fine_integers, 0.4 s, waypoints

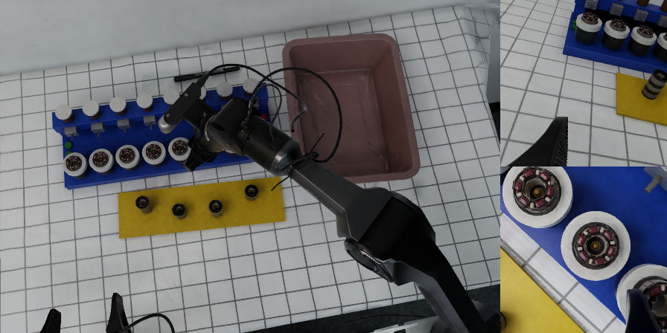R 433 54 87, 28 23 -93, 65 -76 1, 25. L 172 288 144, 93 -8 -37, 0 -98 21, 100. Camera 99 40 953, 29 -6 -95, -21 -98 0
43305,5449,8665,-27889,-10440,-5271,2458,17188,28788,14439,24616,1775,16526,9980

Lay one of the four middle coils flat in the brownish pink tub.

42408,-483,14538,-27895,-9523,-6224,1378,17188,28787,14441,24615,1775,16526,9980
